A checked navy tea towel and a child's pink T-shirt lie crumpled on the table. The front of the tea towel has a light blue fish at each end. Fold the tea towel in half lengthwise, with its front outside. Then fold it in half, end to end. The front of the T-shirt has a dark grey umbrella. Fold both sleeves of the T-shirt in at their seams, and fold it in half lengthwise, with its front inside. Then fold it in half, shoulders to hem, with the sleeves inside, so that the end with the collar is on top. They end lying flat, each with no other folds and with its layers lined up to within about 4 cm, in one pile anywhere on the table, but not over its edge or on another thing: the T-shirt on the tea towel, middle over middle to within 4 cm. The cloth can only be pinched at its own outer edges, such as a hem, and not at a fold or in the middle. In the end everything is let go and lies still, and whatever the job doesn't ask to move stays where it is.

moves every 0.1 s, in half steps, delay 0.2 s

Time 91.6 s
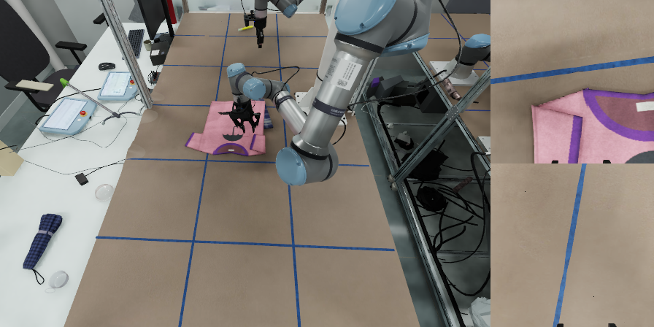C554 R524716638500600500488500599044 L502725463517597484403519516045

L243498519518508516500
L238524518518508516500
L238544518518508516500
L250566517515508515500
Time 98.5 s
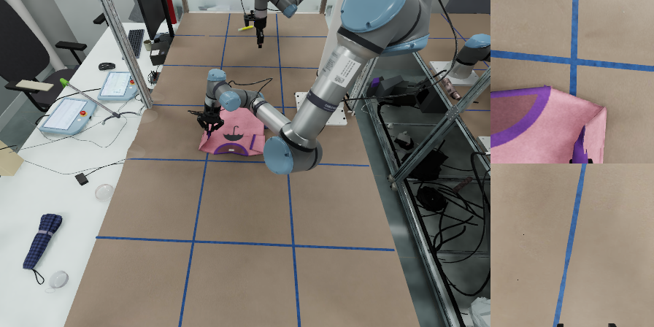C554 R524716638500600500488500599044 L453733466478597486402479504012

L504504498500500498533
L504504498500500498533
L502502498500500500527
L502502498500500500512
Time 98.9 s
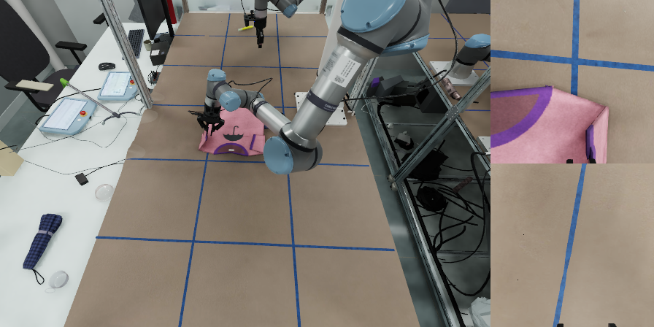C554 R524716638500600500488500599044 L454734466479597486402479504025

hold
hold
hold
hold
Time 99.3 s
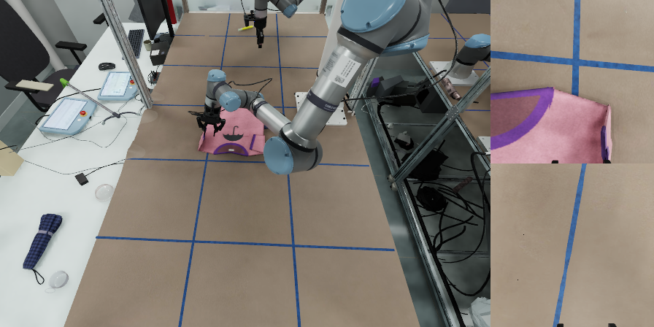C554 R524716638500600500488500599044 L454734466479597486402480504045

hold
hold
hold
hold
hold
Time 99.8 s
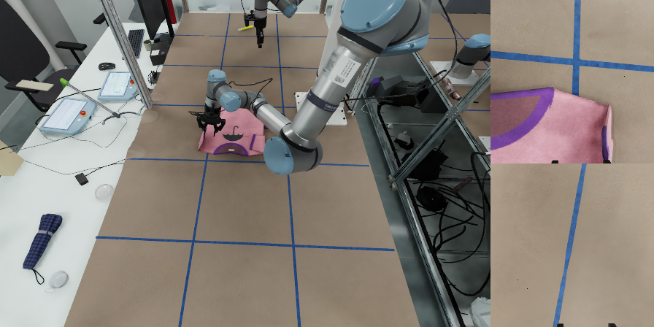C554 R524716638500600500488500599044 L454734466479597486402479504045

L500492500
L502482502
L501466512502500498500
L498450524501502494500
L484458558509504485500
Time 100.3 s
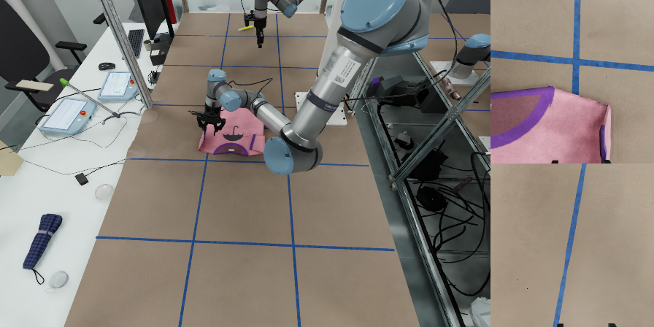C554 R524716638500600500488500599044 L454733466479597486402479504045

L473470589514506479500
L459512617519508470500
L451550633521510466500
L454578621519510468500
